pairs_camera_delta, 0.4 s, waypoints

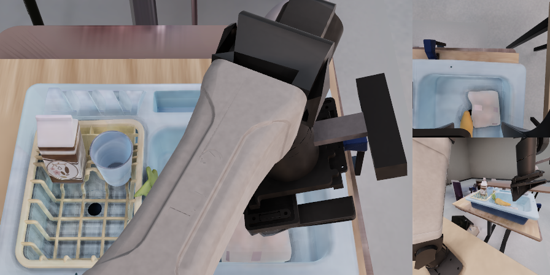R 61 65 619, 30 46 83, 5 87 -50, 74. Camera 686, 0 -51 -86

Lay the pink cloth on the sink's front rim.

position x=-5 y=+12 z=+6 rotation rx=-3.2 ry=-2.2 rz=+1.2
